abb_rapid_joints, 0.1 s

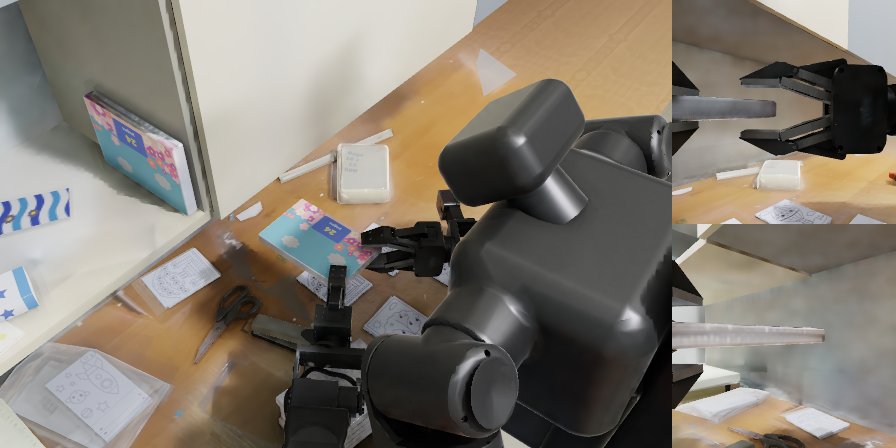R joints 26 -51 43 -148 -98 -23 -1, 271 -32 215, 77 64 0, 0 0 -100, 45. L joints 35 22 5 -138 -63 -42 -11, 273 46 214, 57 -82 0, 0 0 -100, 18. Camera -114 528 986, 43 -54 -72, -78 -63 0
T_ROB_R: MoveAbsJ [26.5,-51.0,43.4,-148.1,-97.8,-22.9,-0.9], vmax, fine, tool0;
T_ROB_R: g_MoveTo 44.6;
T_ROB_L: MoveAbsJ [34.6,22.3,5.1,-138.2,-62.9,-42.0,-11.1], vmax, fine, tool0;
T_ROB_L: g_MoveTo 17.8;

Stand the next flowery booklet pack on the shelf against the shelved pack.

T_ROB_R: MoveAbsJ [29.3,-53.9,43.0,-149.3,-97.8,-24.4,1.7], vmax, fine, tool0;
T_ROB_R: g_MoveTo 46.2;
T_ROB_L: MoveAbsJ [35.8,23.2,6.7,-138.3,-60.7,-42.4,-10.9], vmax, fine, tool0;
T_ROB_L: g_MoveTo 0.0;
